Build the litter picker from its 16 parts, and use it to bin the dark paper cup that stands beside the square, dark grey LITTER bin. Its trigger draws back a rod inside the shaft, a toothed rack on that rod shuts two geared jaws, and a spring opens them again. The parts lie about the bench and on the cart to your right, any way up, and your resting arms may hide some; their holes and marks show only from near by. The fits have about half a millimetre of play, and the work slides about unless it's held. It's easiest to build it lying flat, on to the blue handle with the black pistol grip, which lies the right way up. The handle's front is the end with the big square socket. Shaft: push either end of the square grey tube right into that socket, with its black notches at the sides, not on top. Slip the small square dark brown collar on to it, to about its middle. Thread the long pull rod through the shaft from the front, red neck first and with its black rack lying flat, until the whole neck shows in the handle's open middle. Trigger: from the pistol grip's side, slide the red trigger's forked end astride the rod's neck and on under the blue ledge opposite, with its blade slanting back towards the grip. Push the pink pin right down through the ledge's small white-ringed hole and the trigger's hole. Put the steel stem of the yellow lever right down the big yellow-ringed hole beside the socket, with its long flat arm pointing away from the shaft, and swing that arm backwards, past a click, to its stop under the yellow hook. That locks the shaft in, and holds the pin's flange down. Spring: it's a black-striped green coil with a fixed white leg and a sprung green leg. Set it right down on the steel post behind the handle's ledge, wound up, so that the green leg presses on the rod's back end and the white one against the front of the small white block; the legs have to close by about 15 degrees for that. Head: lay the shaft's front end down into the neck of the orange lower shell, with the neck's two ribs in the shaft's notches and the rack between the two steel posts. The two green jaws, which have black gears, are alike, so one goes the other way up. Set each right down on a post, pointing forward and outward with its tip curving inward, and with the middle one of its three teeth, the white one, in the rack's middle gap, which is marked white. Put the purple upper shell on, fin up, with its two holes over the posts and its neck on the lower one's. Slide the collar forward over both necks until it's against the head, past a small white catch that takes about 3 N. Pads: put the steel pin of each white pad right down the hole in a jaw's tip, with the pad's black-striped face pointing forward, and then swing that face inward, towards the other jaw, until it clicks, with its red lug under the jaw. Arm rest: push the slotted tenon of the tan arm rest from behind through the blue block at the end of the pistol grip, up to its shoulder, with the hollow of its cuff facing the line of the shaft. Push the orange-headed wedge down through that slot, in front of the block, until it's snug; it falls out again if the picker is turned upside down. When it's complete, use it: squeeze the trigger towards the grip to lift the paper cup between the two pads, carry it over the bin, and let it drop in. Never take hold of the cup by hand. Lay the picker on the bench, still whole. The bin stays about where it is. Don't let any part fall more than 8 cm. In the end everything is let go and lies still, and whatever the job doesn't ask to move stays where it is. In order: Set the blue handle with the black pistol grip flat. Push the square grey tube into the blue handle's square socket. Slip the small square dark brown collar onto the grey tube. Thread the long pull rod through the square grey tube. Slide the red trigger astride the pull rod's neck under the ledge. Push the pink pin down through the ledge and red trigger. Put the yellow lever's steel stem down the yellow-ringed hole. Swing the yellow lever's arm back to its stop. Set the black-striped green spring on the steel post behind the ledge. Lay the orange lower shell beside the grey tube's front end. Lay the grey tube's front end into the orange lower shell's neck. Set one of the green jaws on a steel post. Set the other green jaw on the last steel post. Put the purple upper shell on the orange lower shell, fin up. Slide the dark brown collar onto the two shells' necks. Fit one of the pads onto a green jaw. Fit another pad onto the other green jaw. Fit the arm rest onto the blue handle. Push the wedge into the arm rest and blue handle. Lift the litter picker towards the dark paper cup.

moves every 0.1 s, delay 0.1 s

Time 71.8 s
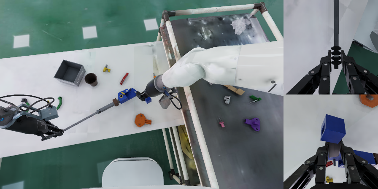C572 R507684310470595509437488423022e577552282 L407685259527595485550473418018e380549237

L501500501500500500482
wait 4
L504500502
L508500504
L515500509
L520500512
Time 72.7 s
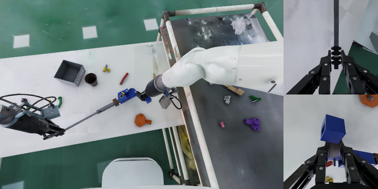C572 R507684310470595510437488423022e577552282 L410685260527595485551472418018e381549238

L524500515
L523501514
L522501513
L522501513
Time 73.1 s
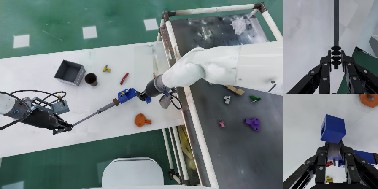C572 R508684310470595510437488423022e577552282 L419685265527595485551473418018e383551242

L523500513
L523500513
L522500512
L521500512
